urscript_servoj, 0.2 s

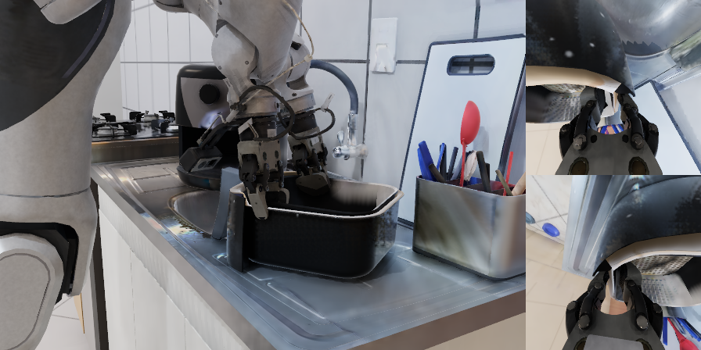R joints 47 -52 -66 -130 -35 -34 44, 268 -255 92, 1 -17 -98, 83 56 -9, 17. L joints 160 108 -139 -62 145 -10 39, 448 -141 86, 23 -20 -95, 82 56 8, 17. Camera -90 -913 320, 46 86 -22, 88 -47 0
servoj([0.8205, -0.9134, -1.1508, -2.2727, -0.6163, -0.5958, 0.7623]) # right
rq_move(219) # right
servoj([2.7990, 1.8811, -2.4177, -1.0891, 2.5232, -0.1825, 0.6825]) # left
rq_move(220) # left

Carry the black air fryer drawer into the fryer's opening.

servoj([0.8464, -0.9101, -1.1482, -2.2818, -0.6017, -0.6073, 0.7646]) # right
rq_move(255) # right
servoj([2.7815, 1.8750, -2.4282, -1.1050, 2.5170, -0.1792, 0.6897]) # left
rq_move(255) # left
